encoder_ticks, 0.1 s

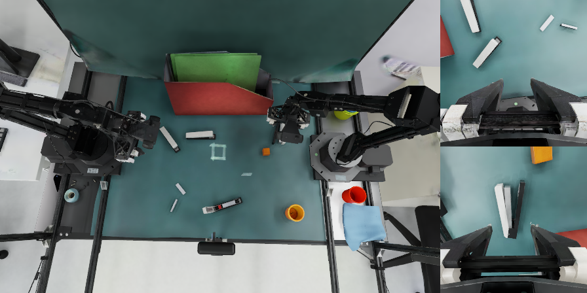R joints -27 -11 49 -1 52 -109, 115 -252 67, 1 -1 -100, 14 99 0, 61. L joints -7 -36 41 0 71 0, -28 240 205, -3 -24 -97, -99 14 0, 42. Camera -268 -2 975, 30 -1 -95, 2 -100 1
1738,1925,2602,2035,2639,807,61,1963,1642,2510,2053,2851,2048,42

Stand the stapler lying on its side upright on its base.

1731,1958,2628,2034,2581,808,62,1963,1642,2510,2053,2851,2048,42
